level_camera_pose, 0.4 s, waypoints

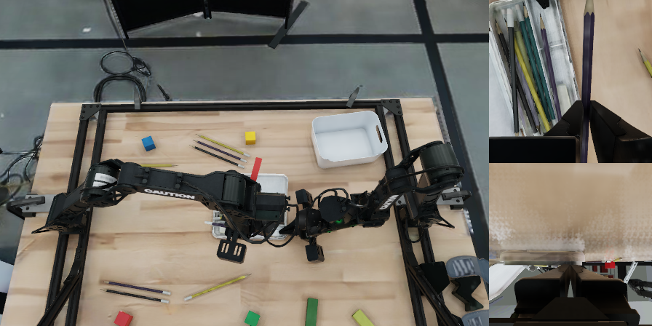R 100 1014 268, -87 49 -10, 11 0 -99, 0. L -10 918 250, 10 100 -2, -24 0 -97, 5. Camera 1035, 0 91 42, 100 1 0
R525753317413549490511500401000 L498730312510600498476500403005

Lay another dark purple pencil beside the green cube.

R526755317415552491511500401000 L497731311509600498479500402000
